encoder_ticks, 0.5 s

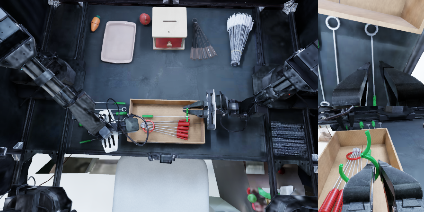R joints 37 22 57 37 -78 -6, -136 -71 97, 0 100 -9, 100 -1 -2, 3. L joints -42 11 28 1 51 -59, -236 216 41, 0 0 -100, -97 -26 0, 12. Camera -312 20 831, 25 2 -97, 4 -100 -1
2466,2299,2698,2473,1163,1984,3,1571,2170,2363,2055,2630,1380,12

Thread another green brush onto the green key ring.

2466,2299,2698,2473,1163,1984,0,1563,2192,2386,2055,2590,1375,14
